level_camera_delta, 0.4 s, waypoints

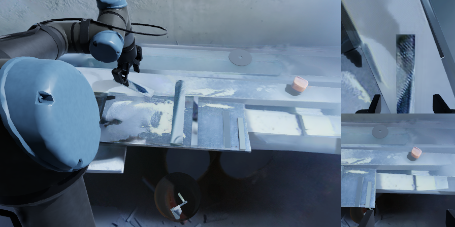R 372 341 288, 4 88 47, 100 -1 -6, 88. L -158 671 581, 0 100 2, 48 -2 88, 69. Camera 762, -2 85 53, 100 2 0

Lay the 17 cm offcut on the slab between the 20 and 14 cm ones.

R500500500500500500501 L503540499499500500483
